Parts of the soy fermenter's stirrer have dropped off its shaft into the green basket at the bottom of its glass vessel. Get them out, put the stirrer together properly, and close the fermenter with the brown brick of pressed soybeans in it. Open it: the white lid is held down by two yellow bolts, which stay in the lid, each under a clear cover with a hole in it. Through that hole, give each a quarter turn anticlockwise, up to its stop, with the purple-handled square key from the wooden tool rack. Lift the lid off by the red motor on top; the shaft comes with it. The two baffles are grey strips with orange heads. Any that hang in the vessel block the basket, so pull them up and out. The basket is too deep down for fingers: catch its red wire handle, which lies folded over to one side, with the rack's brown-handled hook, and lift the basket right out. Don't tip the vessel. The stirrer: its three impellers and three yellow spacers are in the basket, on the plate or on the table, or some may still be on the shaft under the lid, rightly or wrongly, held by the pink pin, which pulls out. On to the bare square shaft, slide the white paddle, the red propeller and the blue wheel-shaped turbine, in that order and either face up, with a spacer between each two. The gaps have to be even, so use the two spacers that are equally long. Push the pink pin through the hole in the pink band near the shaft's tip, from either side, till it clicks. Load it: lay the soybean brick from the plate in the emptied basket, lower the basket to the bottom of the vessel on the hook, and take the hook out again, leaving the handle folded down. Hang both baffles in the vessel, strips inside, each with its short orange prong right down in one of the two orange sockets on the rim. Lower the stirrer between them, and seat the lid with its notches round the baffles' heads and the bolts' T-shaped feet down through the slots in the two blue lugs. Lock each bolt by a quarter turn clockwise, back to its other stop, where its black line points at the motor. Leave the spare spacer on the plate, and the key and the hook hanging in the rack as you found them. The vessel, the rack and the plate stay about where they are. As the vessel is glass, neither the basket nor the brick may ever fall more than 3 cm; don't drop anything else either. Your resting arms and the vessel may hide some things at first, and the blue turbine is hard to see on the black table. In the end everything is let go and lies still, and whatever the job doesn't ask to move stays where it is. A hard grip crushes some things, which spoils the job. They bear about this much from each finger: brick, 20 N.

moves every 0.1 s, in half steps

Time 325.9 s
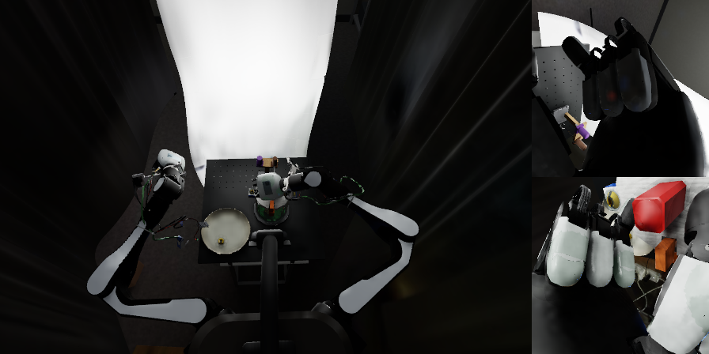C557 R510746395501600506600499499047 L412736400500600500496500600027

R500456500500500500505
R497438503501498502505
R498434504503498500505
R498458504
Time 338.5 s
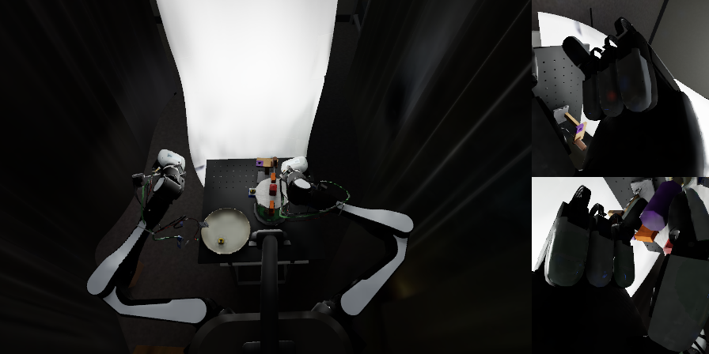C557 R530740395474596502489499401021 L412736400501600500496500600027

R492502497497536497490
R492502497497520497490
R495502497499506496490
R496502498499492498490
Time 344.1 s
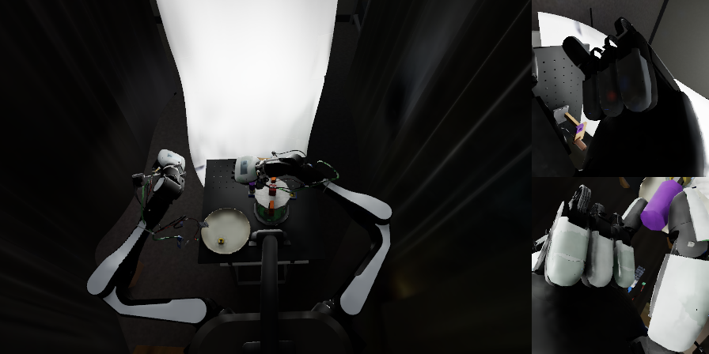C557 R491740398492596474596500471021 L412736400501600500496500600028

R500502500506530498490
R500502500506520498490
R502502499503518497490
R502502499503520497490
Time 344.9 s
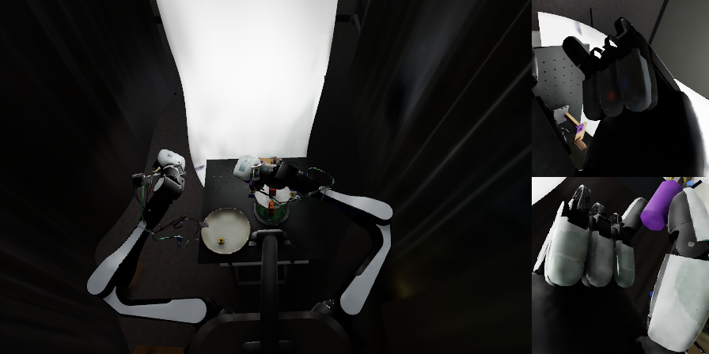C557 R491740398482596480577501436021 L412736400501600500496500600028

R502502499505532496490
R502504499503544495490
R500504497503552492490
R499504496502558493490
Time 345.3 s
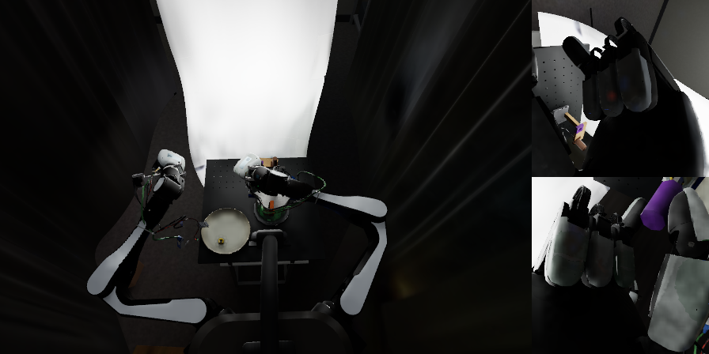C557 R491740398475596487550501413021 L412736400501600500496500600028

R498504494501562492490
R498504494501566492490
R495504494501562492490
R493504492499556493490
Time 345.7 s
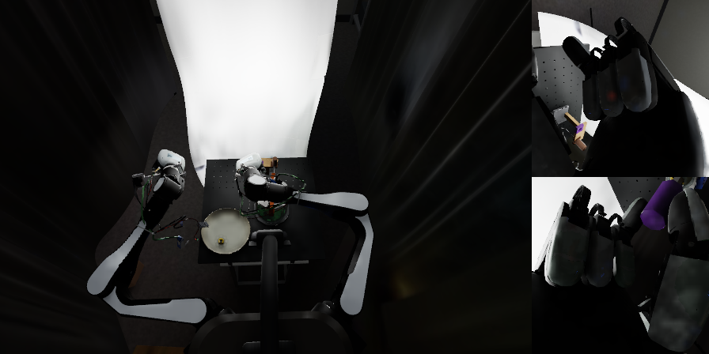C557 R491740398473596498507500400021 L412736400501600500496500600028

R492504494499548496490
R492504494499542496490
R492504494499536496490
R495504494499534496490
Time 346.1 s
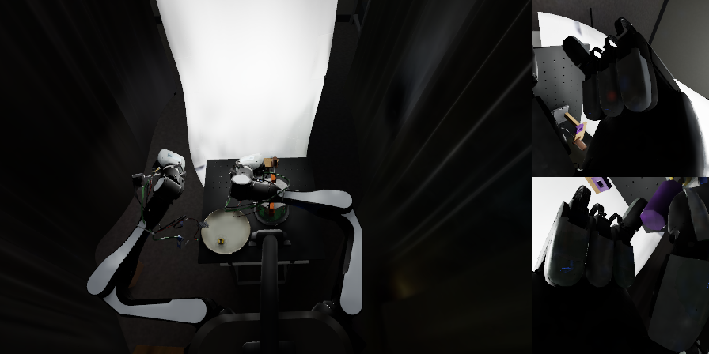C557 R491740398475597506478500402021 L412736400501600500496500600028

R495504494499520498490
R495504494499508498490
R496502495499492498490
R500500497499482498490
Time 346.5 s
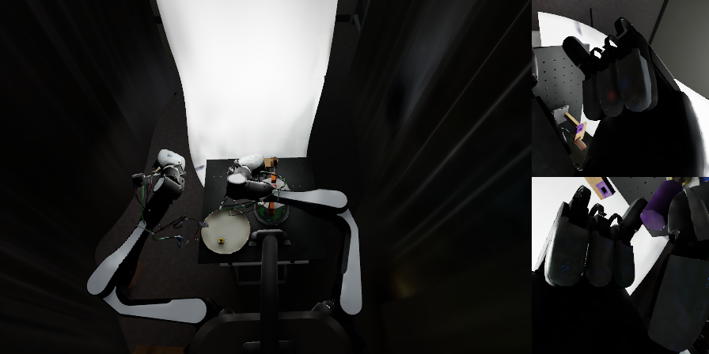C557 R491740398476597506476500403021 L412736400501600500496500600028

R502494499498486501490
R502488499
R502476499
R500464500
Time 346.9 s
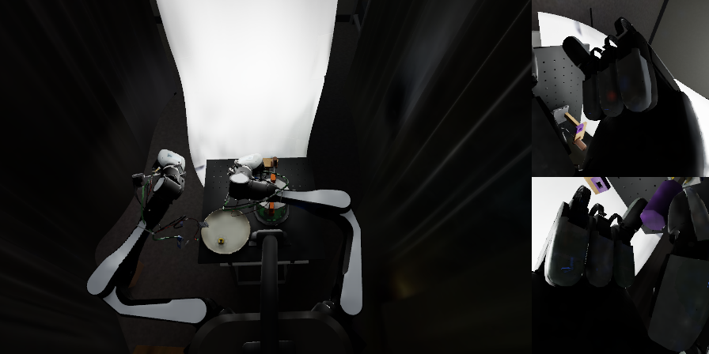C557 R491738397476597503481499402021 L412736400501600500496500600028

R500472503
R500484503
R498494501
hold
hold
R501496502
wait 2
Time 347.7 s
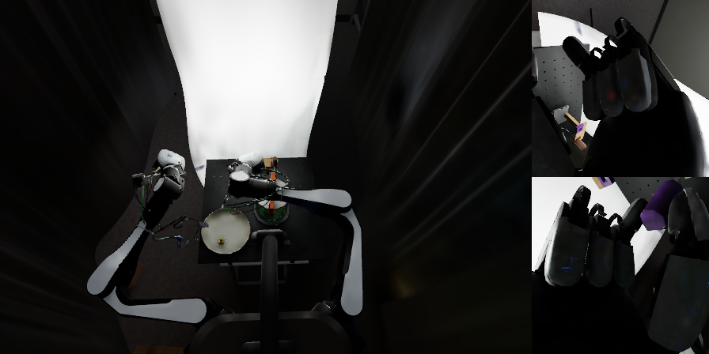C557 R490736397475597504480499402021 L412736400501600500496500600028

hold
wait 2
R500488506
R499476511
R495476534
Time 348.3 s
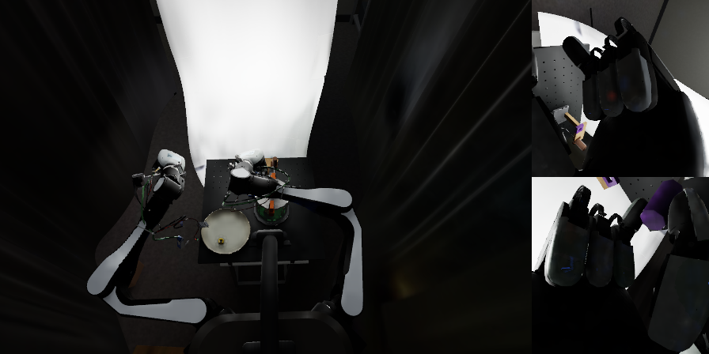C557 R491733399476597504480499402021 L412736400501600500496500600028

R492484552501498502490
R500500574500496500490
R511510589500496500490
R519518598500496500490
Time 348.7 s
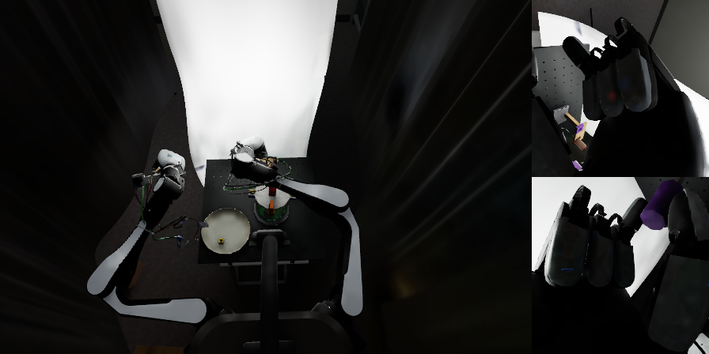C557 R493732414476597504483500401021 L412736400501600500496500600028

R524526601500496500490
R522526592
R518524582498498501490
R510526560
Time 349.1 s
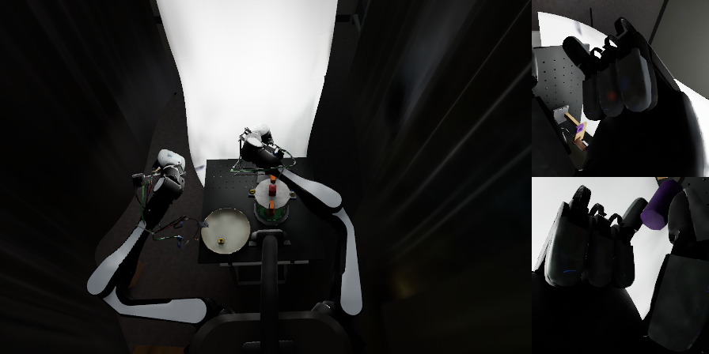C557 R498736432477597503485499401021 L412736400501600500496500600028

R502526546498496501490
R496534522
R491540508
R493536498
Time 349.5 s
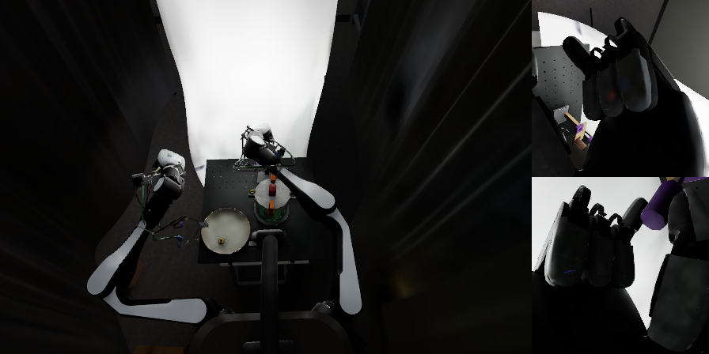C557 R499741436476597502487499401021 L412736400501600500496500600028

R495526497
R497514500
R497506500
R497502500
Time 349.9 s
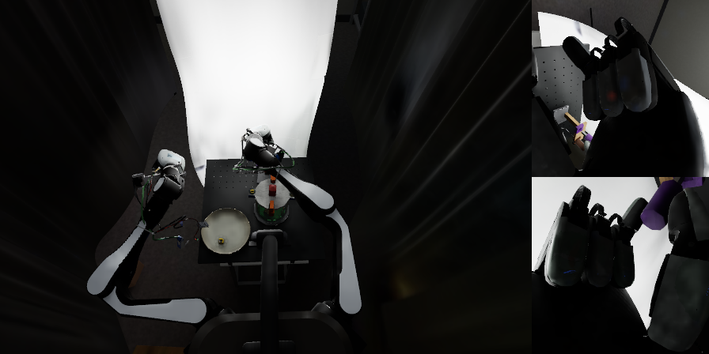C557 R498744436477597501487498401021 L412736400501600500496500600028

hold
R496502498
R496504498
R497502500
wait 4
R499502498503498500490
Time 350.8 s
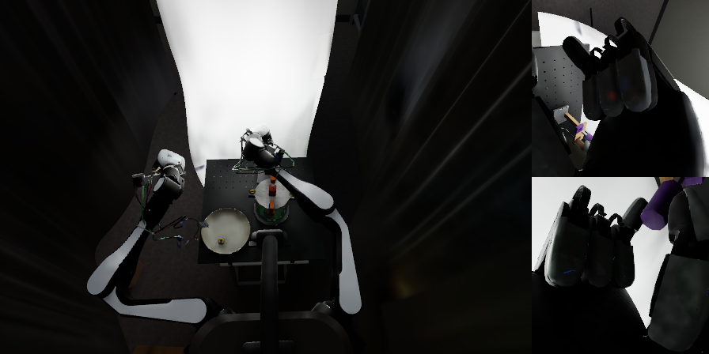C557 R498744436476597502487499401021 L412736400501600500496500600028

R496504495505494503490
R499504496503494503490
R504502499
R510500502
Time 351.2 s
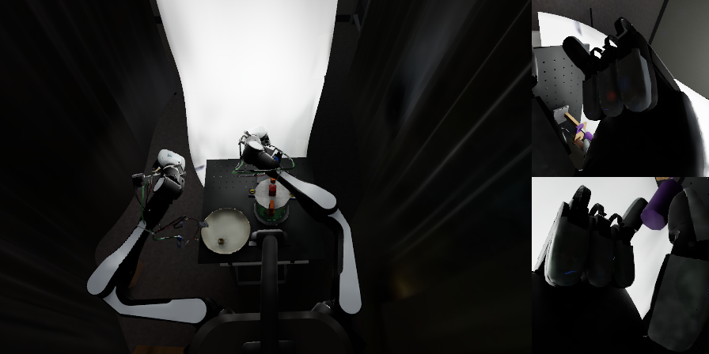C557 R495744435474597503491501400021 L412736400501600500496500600028

R507500502
R504500502
hold
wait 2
R506502500
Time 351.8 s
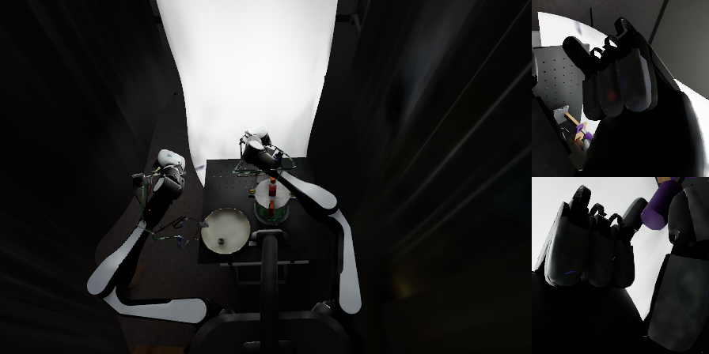C557 R496744436474597503491501400021 L412736400501600500496500600028

R510504502
R508502503
R504502502
hold
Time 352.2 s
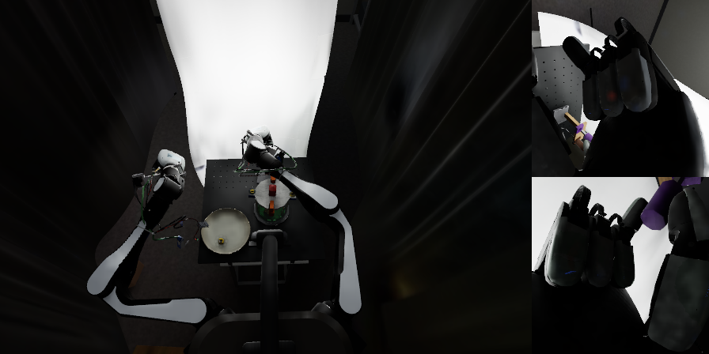C557 R498744436475597503490500400021 L412736400501600500496500600028

hold
R499504498
R496506498
R499510498
R499512498
R497516500
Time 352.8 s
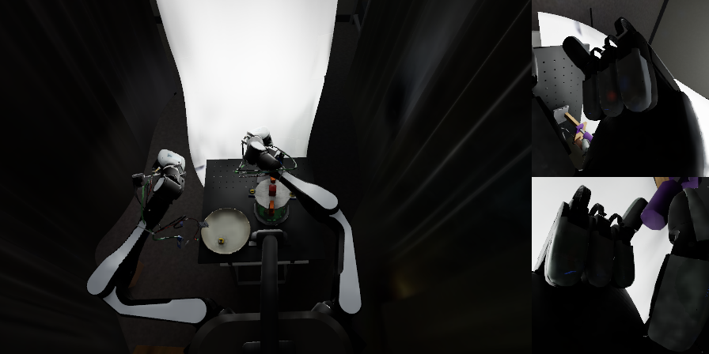C557 R498746436475597503490500400021 L412736400501600500496500600028

R497516500
R499512498
R499504498
hold
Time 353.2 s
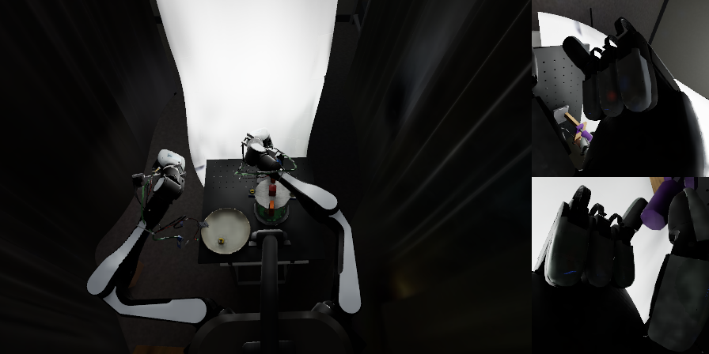C557 R498748436475597503490500400021 L412736400501600500496500600028

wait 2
R498512501
R498522501
R499526498
R502524499
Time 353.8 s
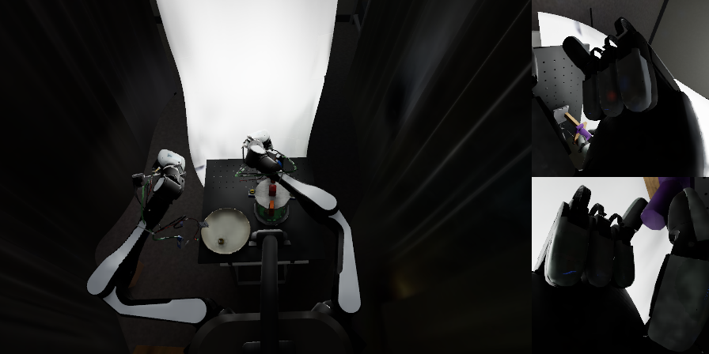C557 R498751436475597503490500400021 L412736400501600500496500600028

R502514499
R502506499
hold
hold
R500500500502500499530
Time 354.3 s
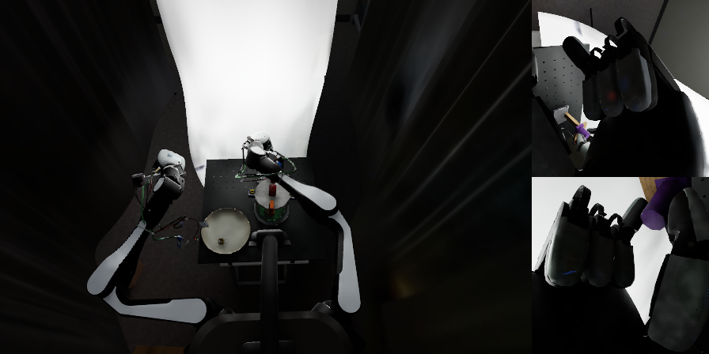C557 R498752436475597503490501400021 L412736400501600500496500600028

R500500500502500499530
R500502500499500498521
R499502498500500500513
R498500501500500500509
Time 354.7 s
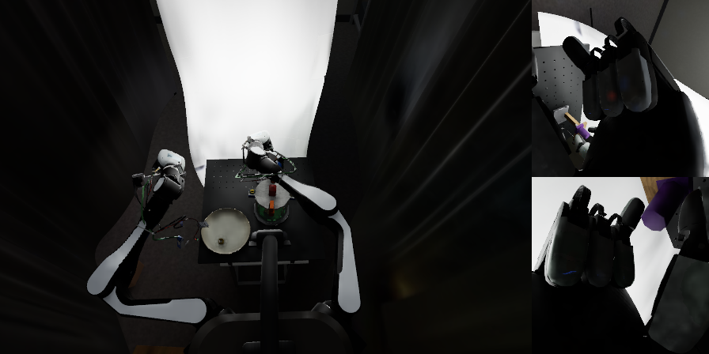C557 R498752436475597503490501400037 L412736400501600500496500600028

R501500502500500500507
R499500498500500500506
R500500500500500500505
R500500500500500500505
R500474500
R500450500
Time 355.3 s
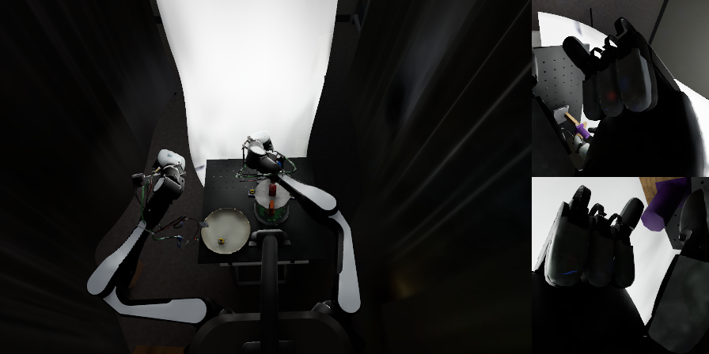C557 R498752436476597503490500400039 L412736400501600500496500600028

R497418503
R495396504
R495402504
R496416501
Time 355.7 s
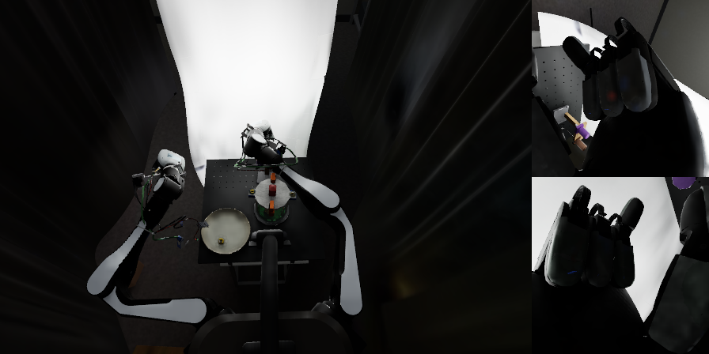C557 R499734436476597503490501400039 L412736400501600500496500600028

R496452501
R494480500
R496496498
hold
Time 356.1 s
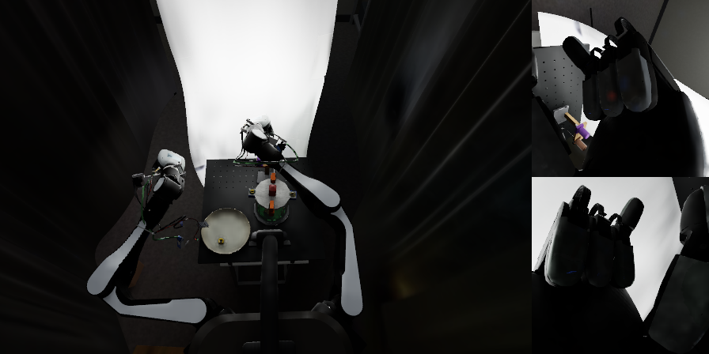C557 R498730436475597504490501400039 L412736400501600500496500600028

hold
hold
hold
hold
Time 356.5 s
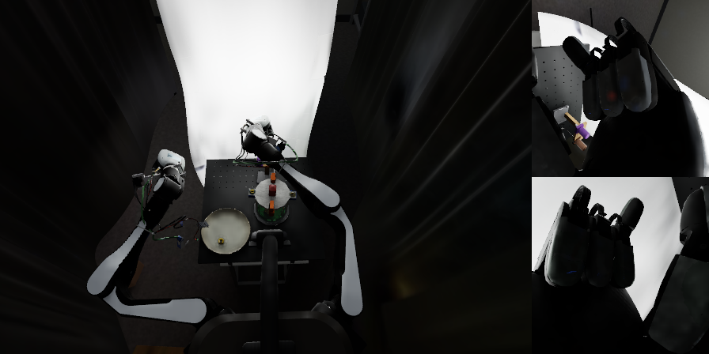C557 R498730436475597503490501400039 L412736400501600500496500600028

hold
hold
hold
hold
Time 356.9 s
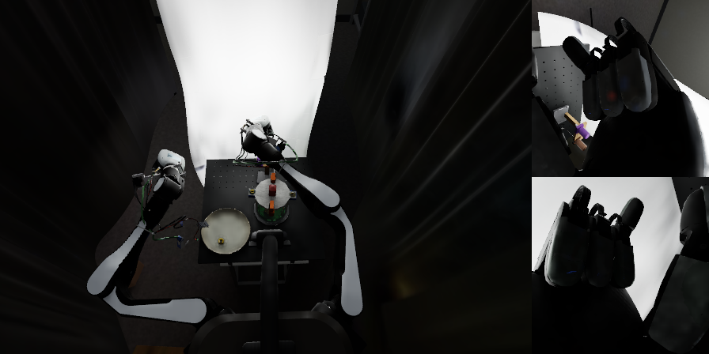C557 R498730436475597503490501400039 L412736400501600500496500600028

hold
hold
hold
hold
